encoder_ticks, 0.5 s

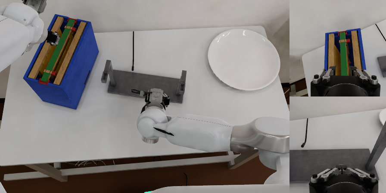R joints -6 71 -67 80 102 12 68, 592 -44 47, 71 -13 -69, -18 -98 0, 0. L joints -68 -71 143 -79 -136 23 7, 674 331 295, 45 3 -89, -31 -93 -19, 36. Camera 108 26 1081, 40 -1 -91, -2 -100 0
1983,2856,1286,2955,3214,2184,2818,0,1271,1243,3677,1149,505,2312,2125,36

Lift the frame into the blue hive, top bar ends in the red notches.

1947,2818,1226,2947,3081,2303,2800,0,1271,1243,3677,1149,505,2312,2125,36
